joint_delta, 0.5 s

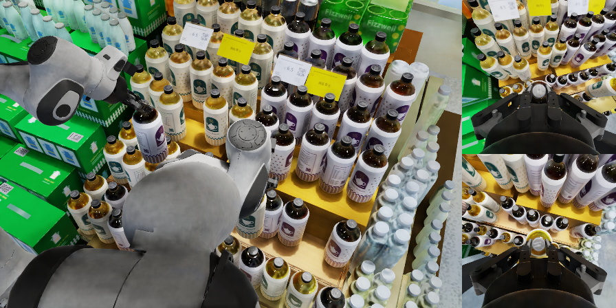R joints 3 -21 13 -160 11 159 -53, 435 -198 214, 33 8 -94, 24 -97 0, 28. L joints -14 -25 -3 -156 -4 167 -42, 483 165 308, 56 -16 -81, -27 -96 1, 29. Camera -91 -405 996, 58 30 -76, 46 -89 1

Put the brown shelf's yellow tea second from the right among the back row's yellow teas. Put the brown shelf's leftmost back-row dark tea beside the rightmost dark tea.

R546558542550494509507472 L570489510499516495492472
